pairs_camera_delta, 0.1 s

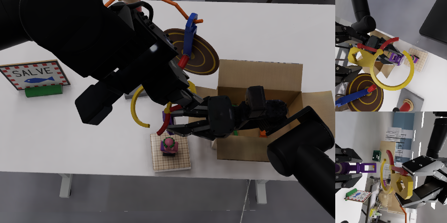R 11 20 689, -100 7 -5, -8 -96 27, 24. L 36 -38 592, 48 21 85, -43 -79 44, 48. Camera 861, 0 -40 -91

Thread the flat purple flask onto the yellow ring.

R: position x=+1 y=+0 z=+2 rotation rx=-0.1 ry=-0.1 rz=+0.1 grip=-24 | L: position x=+0 y=+0 z=+0 grip=-46
